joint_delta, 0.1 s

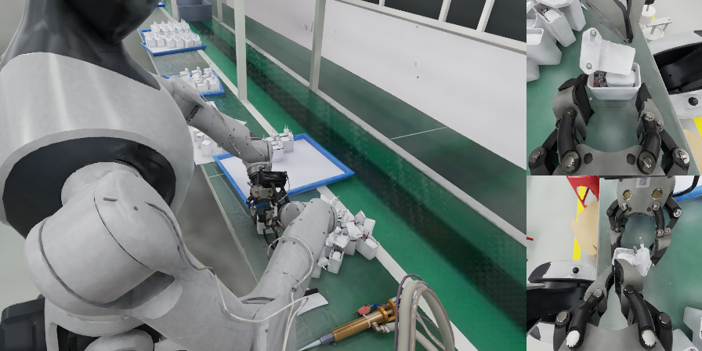R joints -51 -81 38 -77 -43 -42 51, 336 152 99, -15 81 -57, 97 1 -24, 0. L joints 32 -49 0 -49 100 -48 66, 356 187 46, -20 -86 -47, -97 22 1, 58. Camera 52 -552 768, 30 76 -57, 93 -37 0

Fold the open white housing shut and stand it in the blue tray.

R515494466532491505457500 L500500500500500500500483
